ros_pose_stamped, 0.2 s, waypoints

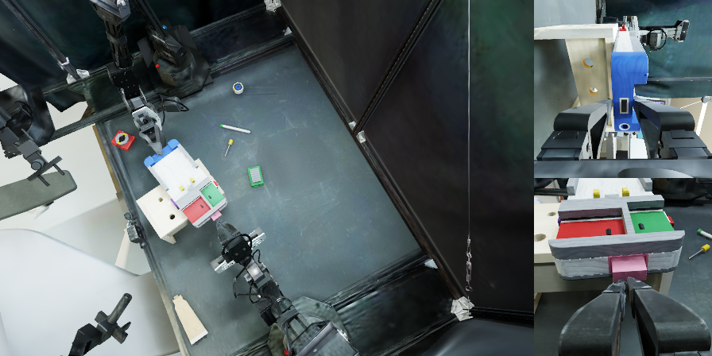R -79 -99 136, -18 97 -17, 98 18 0, 0. L -148 148 141, 8 -100 -2, 0 -2 100, 22. Camera -40 -298 1037, 13 27 -95, 90 -44 0
right_pose: {position: {x: -0.0792, y: -0.0989, z: 0.1359}, orientation: {x: -0.488, y: -0.587, z: -0.413, w: 0.496}}
right_gripper: {position: 0.0000}
left_pose: {position: {x: -0.1479, y: 0.1481, z: 0.1414}, orientation: {x: 0.712, y: 0.027, z: 0.030, w: 0.701}}
left_gripper: {position: 0.0225}

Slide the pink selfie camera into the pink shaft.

right_pose: {position: {x: -0.0717, y: -0.1106, z: 0.1348}, orientation: {x: -0.494, y: -0.583, z: -0.414, w: 0.494}}
left_pose: {position: {x: -0.1325, y: 0.1432, z: 0.1403}, orientation: {x: 0.713, y: 0.046, z: 0.050, w: 0.698}}
left_gripper: {position: 0.0001}
